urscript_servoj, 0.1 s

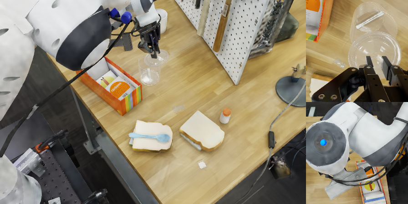R joints -18 41 43 -105 -55 126 115, 621 178 154, 14 -23 -96, 87 49 1, 20. Camera 147 -454 944, 35 47 -81, 81 -59 0
servoj([-0.3073, 0.7127, 0.7473, -1.8377, -0.9675, 2.2076, 2.0051])
rq_move(196)

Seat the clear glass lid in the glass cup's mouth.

servoj([-0.3092, 0.7152, 0.7478, -1.8386, -0.9658, 2.2095, 2.0024])
rq_move(254)
